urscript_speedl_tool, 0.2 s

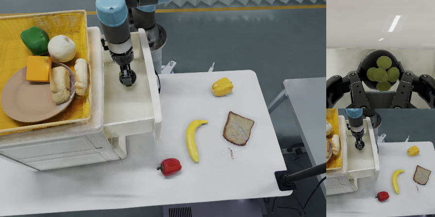R -131 657 485, 0 100 0, -16 0 99, 58. Camera 862, 0 88 47, 100 -1 0

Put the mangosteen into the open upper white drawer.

speedl(in_tool([0.000, -0.001, 0.020, 0.00, 0.00, 0.00]), a=5)
rq_move(203)
